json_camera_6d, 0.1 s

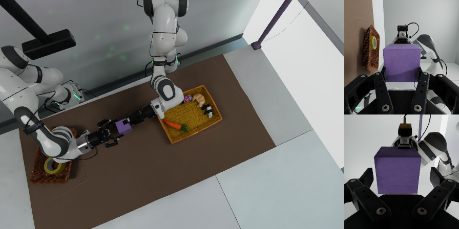R -276 68 931, 89 -43 14, -45 -86 26, 88. L -246 50 938, -87 47 -14, 0 -28 -96, 56. Camera 1204, 0 -29 -96
{"right": {"position": [-0.276, 0.068, 0.931], "rotation": [-0.005, 0.293, 0.956, -0.448, -0.856, 0.260], "gripper": 0.088}, "left": {"position": [-0.246, 0.050, 0.938], "rotation": [0.492, 0.835, -0.245, -0.002, -0.280, -0.960], "gripper": 0.056}}

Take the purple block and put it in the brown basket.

{"right": {"position": [-0.267, 0.068, 0.928], "rotation": [0.000, 0.285, 0.959, -0.450, -0.856, 0.254], "gripper": 0.048}, "left": {"position": [-0.246, 0.050, 0.938], "rotation": [0.490, 0.836, -0.246, -0.001, -0.282, -0.959], "gripper": 0.016}}
